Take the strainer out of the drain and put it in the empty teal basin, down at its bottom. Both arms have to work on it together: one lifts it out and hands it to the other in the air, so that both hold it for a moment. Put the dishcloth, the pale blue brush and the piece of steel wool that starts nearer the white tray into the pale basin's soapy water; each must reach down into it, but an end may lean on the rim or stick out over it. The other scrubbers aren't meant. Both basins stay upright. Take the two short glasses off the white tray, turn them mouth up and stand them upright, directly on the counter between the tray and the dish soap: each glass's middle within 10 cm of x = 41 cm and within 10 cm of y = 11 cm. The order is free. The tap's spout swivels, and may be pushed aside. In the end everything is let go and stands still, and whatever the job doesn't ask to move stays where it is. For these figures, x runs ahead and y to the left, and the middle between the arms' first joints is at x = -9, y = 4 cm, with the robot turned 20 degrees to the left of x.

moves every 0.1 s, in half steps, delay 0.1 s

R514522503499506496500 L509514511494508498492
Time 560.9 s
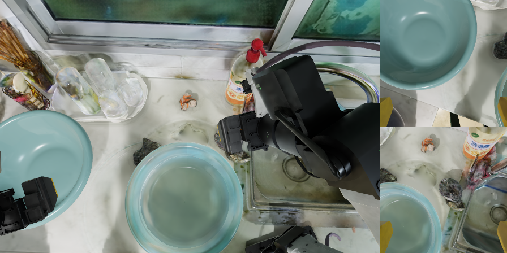C569 R531611296485587547596501529094 L423613261486589543595500531094

R526542505498512493500 L519526524487516495492
R551580511500524487488 L538552543475532491477
R576598518506536483488 L552566556467544491481
R596616523509550480487 L562570566467554493472
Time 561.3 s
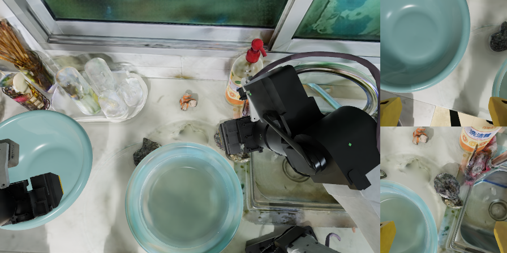C569 R535625298493589544597497522083 L429621266496595532598498518069

R603622527512556479492 L563566568470556496480
R608626525514562479488 L565560569475558498471
R614626520518566479492 L568558568477558498480
R619620510517566481488 L568558568480556502471
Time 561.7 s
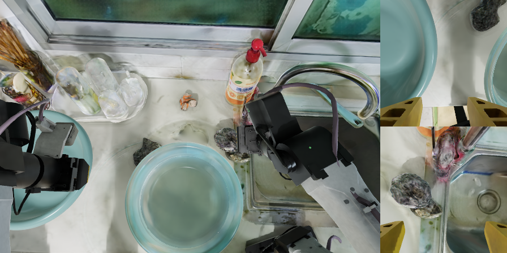C569 R549650302515587547599486495068 L440636277508599511599493489030

R626616501517568481491 L568562568482556502480
R630614492510564482486 L569566568486556504481
R631616482501562484490 L571570571488556504490
R632620474482552490485 L568572572492554506500
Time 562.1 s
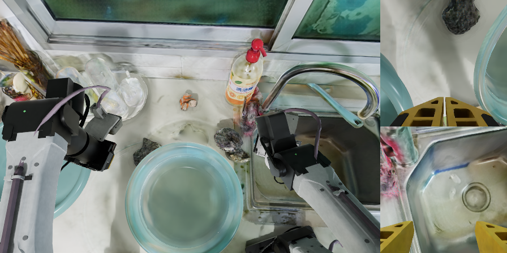C569 R568671303536583543591481462050 L453649286510599495592489462000

R629618470472544497489 L567572574494552504500
R623620475457528515484 L551556560499542504500
R612626477448512535488 L536540548502534505500
R597624495454494558494 L517514531505520504500
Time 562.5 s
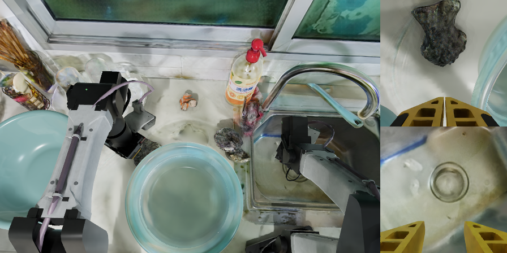C569 R591694294539592510579472445029 L463661294507599487581487443000

R586616526473482573500 L506498525508512503500
R560616535490476564500 L502492520508506501500
R533620533501474553500 L500494517506506502500
R506596525505478534500 L501494515506504502500
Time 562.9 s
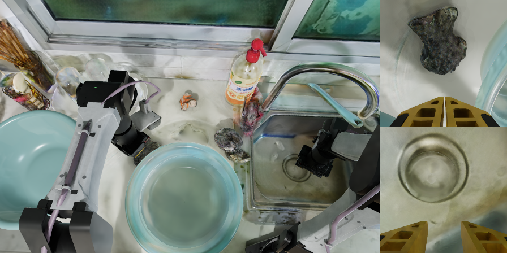C569 R604716294507600494585491449029 L464662296506599488579488440000

R501572528511484518500 L501494515506504502500
R505534527511490506500 L503498510
R509512524510496501500 L502500507
R512500521508498501500 L502502505
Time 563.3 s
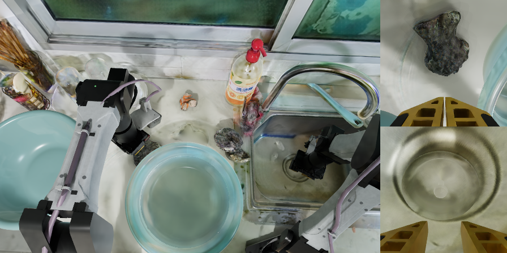C569 R603725295499600496589499454029 L464661297505599490578489438000

R512498521506500500500
R511498518
R513498517
R509500511
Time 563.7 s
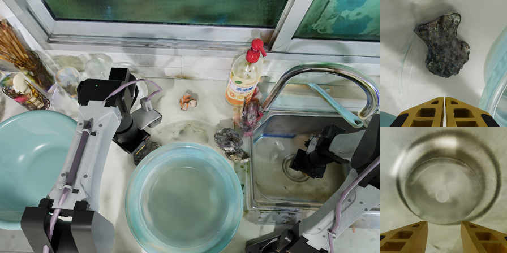C569 R604725297499600498589500454029 L464661298505599490578490438000

R504500506
hold
hold
hold
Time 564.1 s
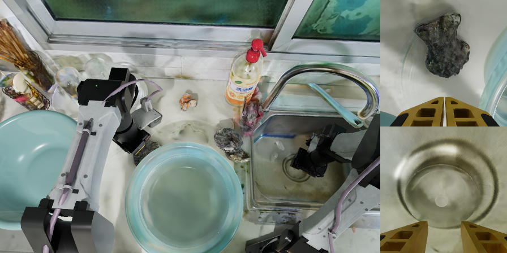C569 R604725298499600499589500454029 L464661298505599490578490438000

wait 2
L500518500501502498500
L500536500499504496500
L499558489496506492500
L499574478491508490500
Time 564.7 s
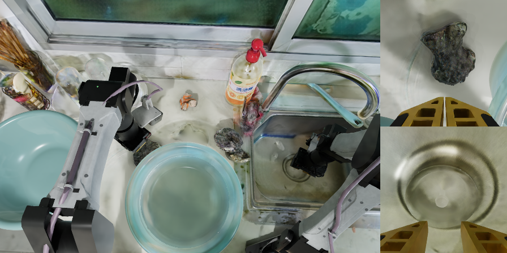C569 R604725298499600499589500454029 L464665301505600494576492436000

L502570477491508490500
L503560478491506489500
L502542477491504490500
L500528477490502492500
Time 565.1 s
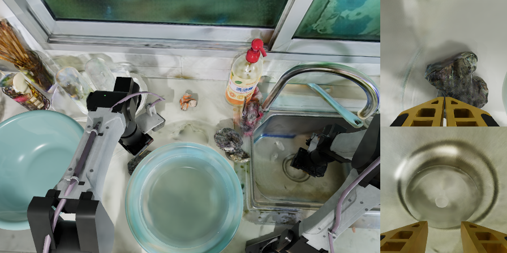C569 R604725298499600499589500454029 L465674300507600493573490432000

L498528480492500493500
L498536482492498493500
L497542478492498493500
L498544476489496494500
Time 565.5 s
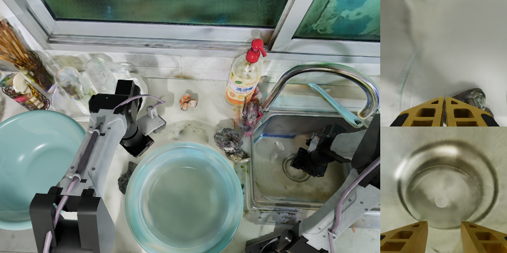C569 R604725298499600499589500454029 L465677300507600494572491432000

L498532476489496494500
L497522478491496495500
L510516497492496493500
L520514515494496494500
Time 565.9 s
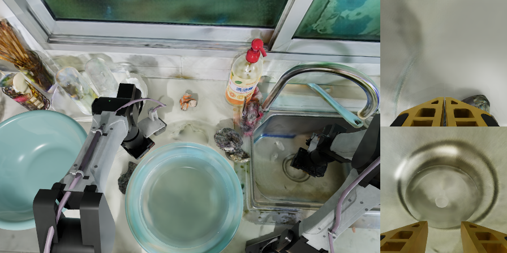C569 R604725298499600499589500454029 L465679300507599493572490432000

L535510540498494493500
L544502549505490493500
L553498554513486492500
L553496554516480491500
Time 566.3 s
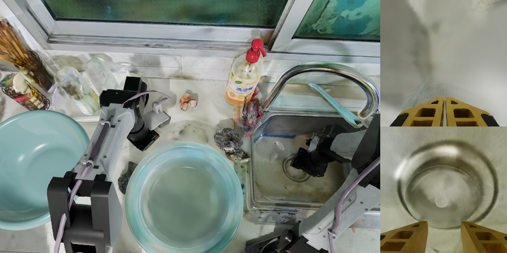C569 R604725298499600499589500454029 L470681309508600497573492432000

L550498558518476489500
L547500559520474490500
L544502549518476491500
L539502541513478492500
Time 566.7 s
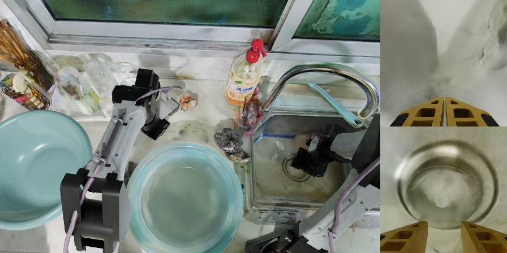C569 R604725298499600499589500454029 L477680320510599512578499438000

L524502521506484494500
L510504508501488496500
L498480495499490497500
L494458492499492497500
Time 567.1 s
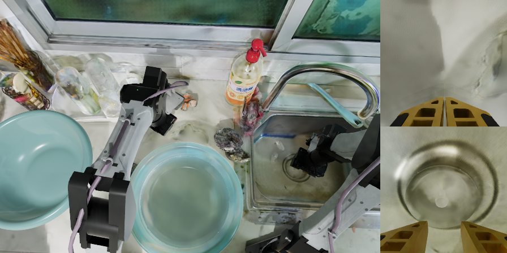C569 R604725298499600499589500454029 L481680323511598516581500442000

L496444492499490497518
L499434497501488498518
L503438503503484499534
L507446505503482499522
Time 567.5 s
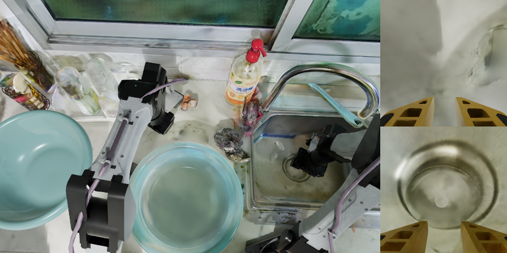C569 R604725298499600499589500454029 L480674322511598513583498445029

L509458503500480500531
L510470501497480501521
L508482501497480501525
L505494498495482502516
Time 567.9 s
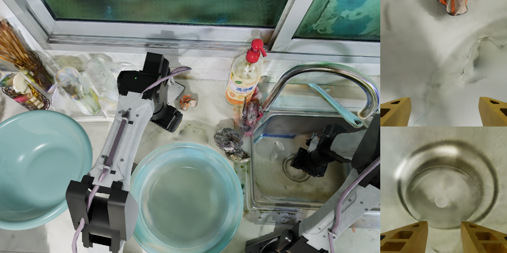C569 R604725298499600499589500454029 L483667323510598516587499450067

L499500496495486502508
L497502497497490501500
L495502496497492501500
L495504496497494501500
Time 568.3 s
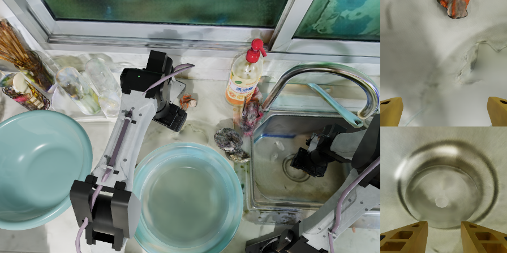C569 R604725298499600499589500454029 L483666323509598515589499454075

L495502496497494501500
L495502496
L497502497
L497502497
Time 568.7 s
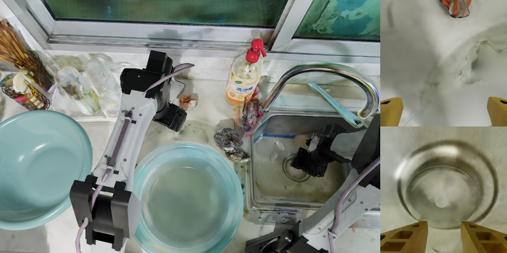C569 R604725298499600499589500454029 L483666323508599515590499455075

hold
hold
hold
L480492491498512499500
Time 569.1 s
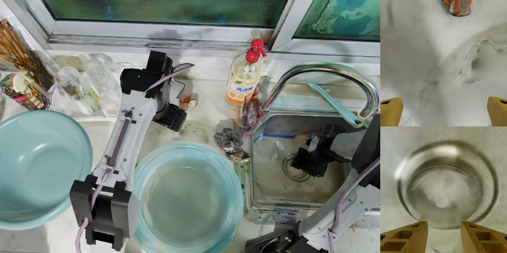C569 R604725298499600499589500454029 L483666322508599515590499456075

L462482482496524499500
L436466465497544497507
L413452453498556493507
L417440446502560488506
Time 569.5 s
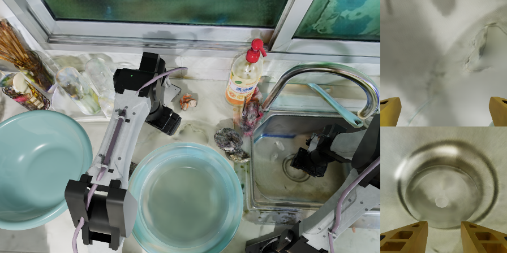C569 R604725298499600499589500454029 L474668318508599507583497445081

L435426450510562484500
L454430448512562483505
L462442445510562482500
L466454440510560482505
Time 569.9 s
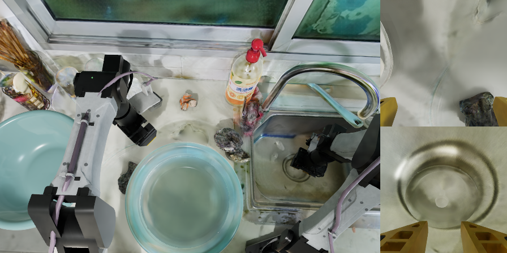C569 R604725298499600499589500454029 L462662311514599504567493426087

L466460440511558481500
L469464436514558479505
L472466435515558480500
L479470433518556479500
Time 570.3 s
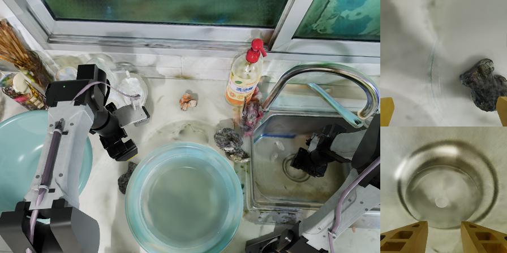C569 R604725298499600499589500454029 L455661301521598499546489412093

L483476433521556477500
L489484428521556476500
L490492425523556476500
L497494429523552476500
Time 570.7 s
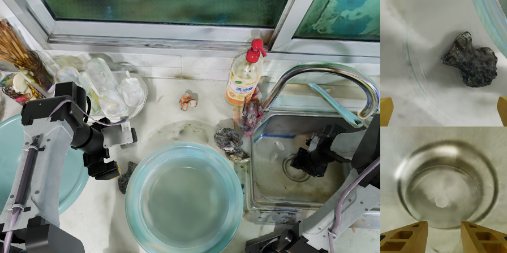C569 R604725298499600499589500454029 L450662289529596496523489403093

L503494437524546479500
L509488463521532482500
L511482481517522487500
L513480492515512488500
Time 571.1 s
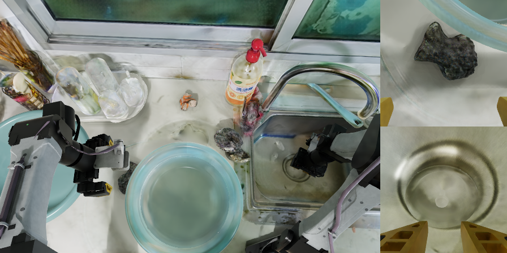C569 R604725298499600499589500454028 L449664282534594495506492400093

L513480494514508490500
L511480493511504491500
L511478493511502491500
L508480496511502493500
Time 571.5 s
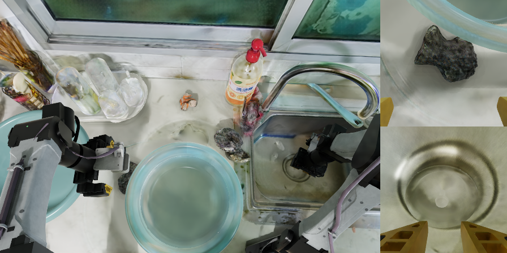C569 R604725298499600499589500454028 L449663281536593497503496400093

L505488498506500496500
L503498497
hold
hold
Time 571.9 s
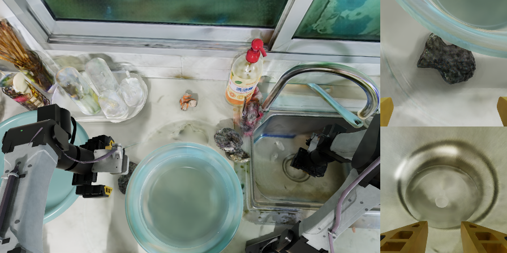C569 R604725298499600499589500454028 L450661281538592499503498400093

hold
hold
L501504490501500498485
L505506479499500496485
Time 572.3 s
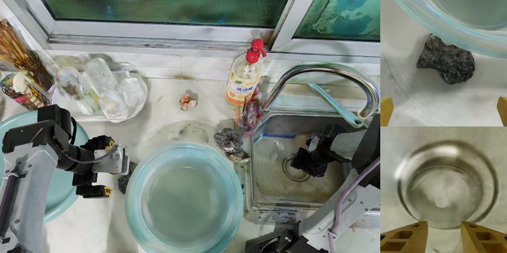C569 R604725298499600499589500454028 L450661281538592500503498400086

L508506465500500494473
L511504463500500494480
L511504462503502492471
L513506462503502492480
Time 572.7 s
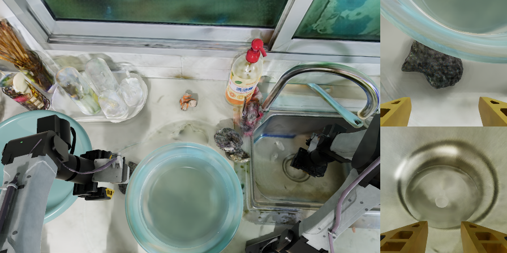C569 R604725298499600499589500454028 L452663274541591499504498400049

L514506460501502492471
L513506462501502492480
L513516462501502492477
L515526463501502492486
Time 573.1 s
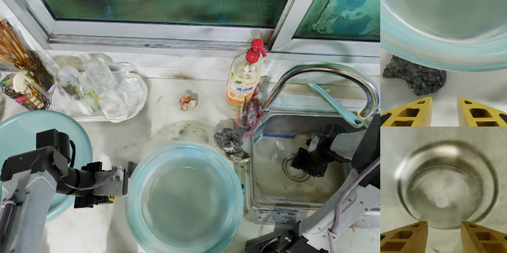C569 R604725298499600499589500454028 L453664267545589500503498400012

L518544472500502494489
L519554483
L514556490
L513554492
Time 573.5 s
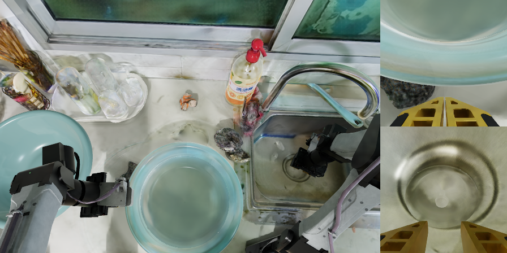C569 R604725298499600499589500454028 L455672264546589502503500400000

L513548494
L511548491493500495500
L511538491491500497500
L511526491489500496500
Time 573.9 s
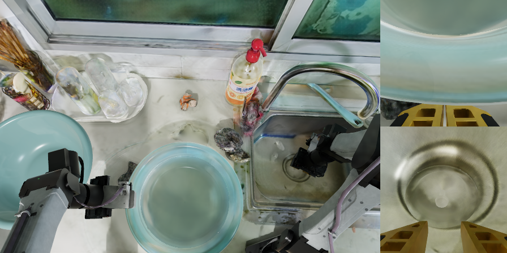C569 R604725298499600499589500454028 L455678264546589504503503400000

L515518512489504496500
L517516529491506495500
L520514551493508495500
L519506566497508497500
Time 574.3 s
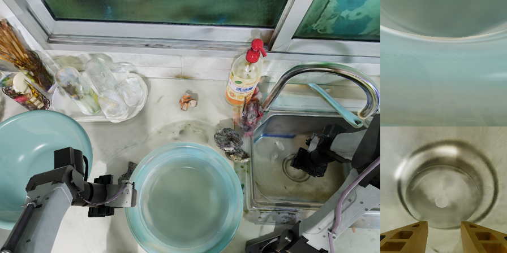C569 R604725298499600499589500454028 L457680267547588501500501400000

L523504569496508494500
L524504565494508494500
L525506564494508494500
L526508564494508492500
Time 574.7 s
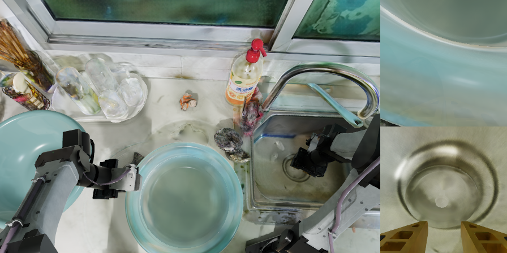C569 R604725298499600499589500454028 L459679277549587499495501400000

L528510565494506492500
L531510564494504492500
L533510562494502492500
L533510562494500492500
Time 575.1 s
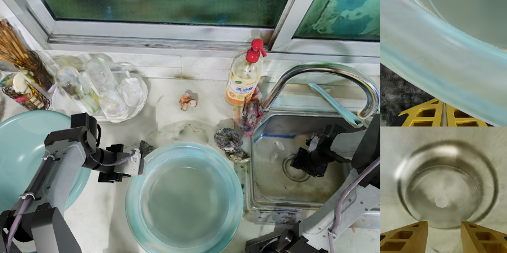C569 R604725298499600499589500454028 L462679287552586497492502400000

L534512556494498494500
L531512551494498494500
L525512532491498495500
L519514517492498497500
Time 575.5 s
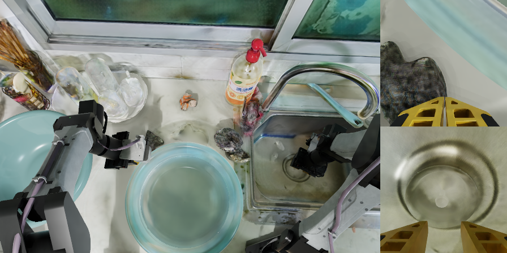C569 R604725298499600499589500454028 L465678295554584498492502400000

L502496507492498497500
L488476504492500497500
L474460508494500498514
L464454513500500500506
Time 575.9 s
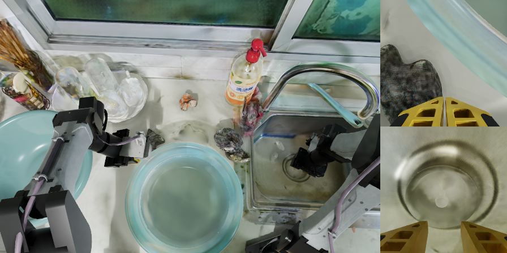C569 R604725298499600499589500454028 L464674294555584494493498400004

L469472517496488505515
L481490519490480509511
L488498521479460518523
L485500526472442526516
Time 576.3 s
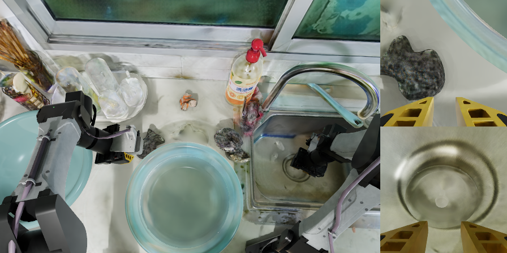C569 R604725298499600499589500454028 L460670296554584497501495400026

L483502530468426531520
L487500531467418533513
L489494532469412534517
L488488534474408533511
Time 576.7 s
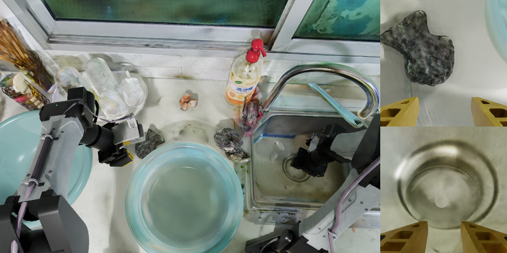C569 R604725298499600499589500454028 L459671299543590499538481409051

L488482536480404533515
L488476536483402532511
L491472533487400531514
L493474533491398531509
